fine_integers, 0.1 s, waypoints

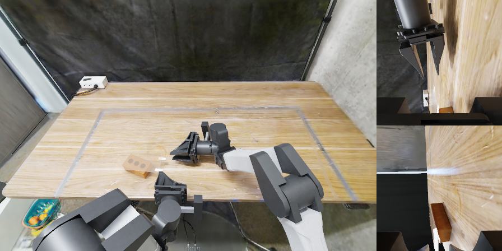R 445 95 51, 20 96 -21, -3 -21 -98, 29. L 358 135 51, 98 -2 -20, -20 0 -98, 29. Camera 64 27 627, 69 2 -73, 1 -100 -2
44461,9484,5120,-17766,1662,-1577,2931,35754,13540,5067,-13509,13727,-11292,2898

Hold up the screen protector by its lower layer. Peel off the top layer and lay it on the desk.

43980,9609,3886,-17846,1850,-1175,2999,35493,13870,4282,-13525,14012,-11014,3002
